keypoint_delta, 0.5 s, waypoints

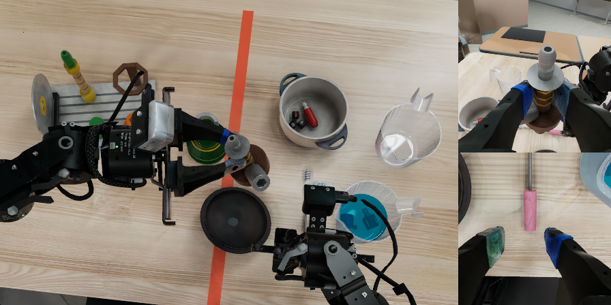R 115 849 122, 1 98 19, 100 1 -9, 35. L 13 614 201, 100 6 3, 4 -6 -100, 19. Camera 897, 0 95 31, 100 0 0

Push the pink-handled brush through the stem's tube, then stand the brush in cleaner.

R501500500497500500506500499 L499498501499499512501497481
